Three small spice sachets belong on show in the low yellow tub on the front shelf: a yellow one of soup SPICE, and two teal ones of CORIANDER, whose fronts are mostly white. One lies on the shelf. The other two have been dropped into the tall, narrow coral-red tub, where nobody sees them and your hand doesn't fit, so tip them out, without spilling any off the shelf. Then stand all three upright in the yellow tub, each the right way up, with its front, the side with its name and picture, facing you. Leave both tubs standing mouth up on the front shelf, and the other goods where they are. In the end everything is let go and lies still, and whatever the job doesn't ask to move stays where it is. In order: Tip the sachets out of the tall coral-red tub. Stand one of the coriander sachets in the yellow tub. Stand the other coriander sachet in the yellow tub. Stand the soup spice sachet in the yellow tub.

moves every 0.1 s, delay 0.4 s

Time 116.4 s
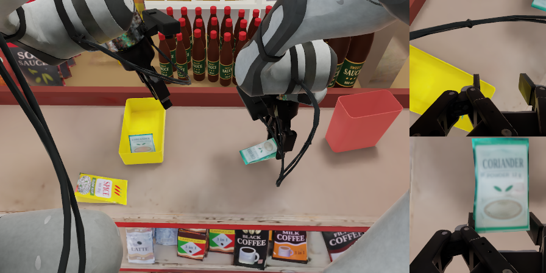C551 R536667374496597477483522596062e547518308 L467634386533594494551477417050e439512287

R481487514510508514490 L521492504493487491500
R481488514510508514490 L522492504493488492500
R481487514509508514490 L523494504492488492500
R480486514509508515490 L523497504492488491500
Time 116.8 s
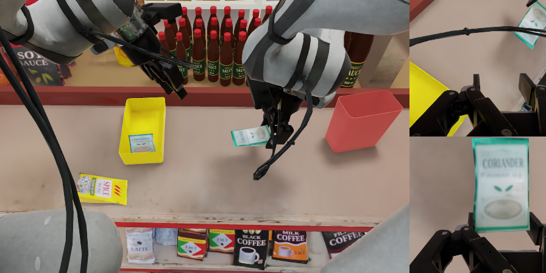C551 R528660380473596495494503600062e550515300 L477629388548588495564461434050e439512288

R483488512509507515490 L522503503491488491500
R484490510509507515490 L522505502491488491500
R488492507508507515490 L518508501491489491500
R491492505508507515490 L515509501491489491500
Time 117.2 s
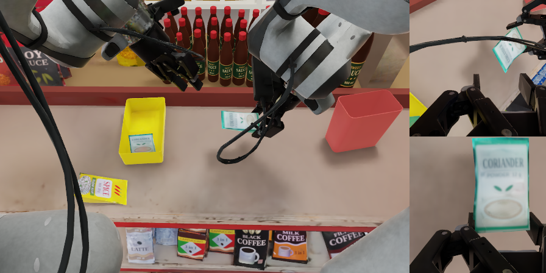C551 R520654386454588512507490599062e551514297 L486626389560580495569445452050e439512291

R493492504508507515490 L510510500495494496500
R492491503508507514490 L509509500
R492492501504503508490 L508506501
R493494500 L507506501
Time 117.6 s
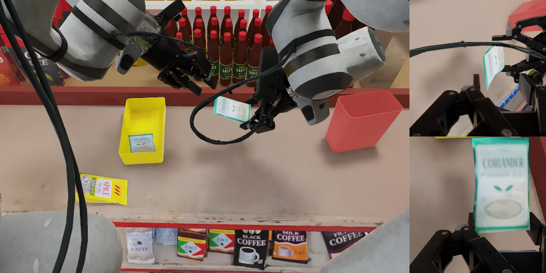C551 R515651389440576525519483597062e551514297 L494629390570572496567432470050e439513295

R494493501 L505506501
R497497500 L506505501
L506505500
L505506501
